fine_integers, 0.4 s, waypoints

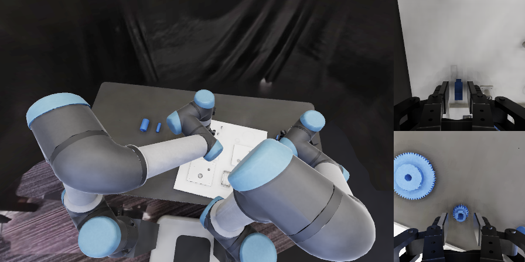R 421 -414 51, 0 0 -100, -96 -29 0, 31. L 452 -35 34, -11 1 -99, -13 -99 0, 23. Camera 40 -42 951, 44 3 -90, 10 -100 2
42122,-41435,5138,25228,-18661,24,3088,45198,-3506,3393,-31223,2088,1770,2266

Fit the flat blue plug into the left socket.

42156,-41420,5196,25224,-18662,27,3060,44915,-3480,3853,-31368,2086,23,2261
